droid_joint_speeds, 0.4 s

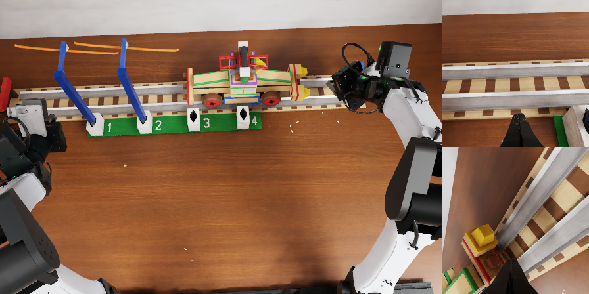R joints -12 118 85 -23 -28 51, 514 -275 98, 58 37 -73, -58 -44 -69, 0. L joints 30 105 48 24 26 16, 440 417 102, 88 -1 -47, 0 -100 1, 0. Camera 29 22 899, 37 -1 -93, -4 -100 0

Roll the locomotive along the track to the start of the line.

[0.09, -0.01, -0.11, 0.14, 0.05, 0.10, 1.00, 0.00, 0.00, 0.00, 0.00, 0.00, 0.00, 1.00]
